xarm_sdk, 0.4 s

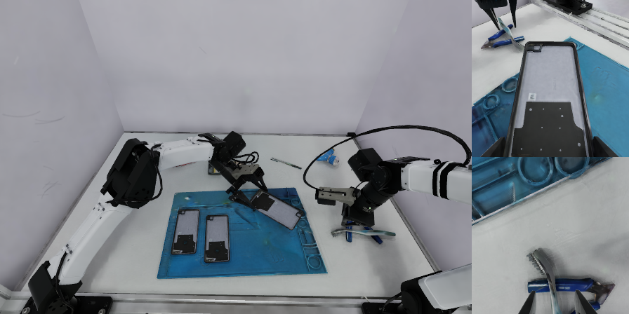R 241 -320 70, 16 14 -98, 94 -31 11, 33. L 305 -63 83, -46 -74 -49, -80 58 -12, 74. Camera -168 5 656, 76 1 -65, 2 -100 1
right.set_servo_cartesian([241.0, -320.1, 69.5, 173.6, -10.3, 72.8])
right.set_gripper_position(295)
left.set_servo_cartesian([305.0, -63.4, 83.4, -165.7, -59.8, -138.5])
left.set_gripper_position(665)

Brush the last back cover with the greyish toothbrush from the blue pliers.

right.set_servo_cartesian([232.7, -361.4, 70.1, 180.8, -16.8, 85.8])
right.set_gripper_position(291)
left.set_servo_cartesian([368.7, -58.7, 126.7, -141.9, -58.1, -150.2])
left.set_gripper_position(566)
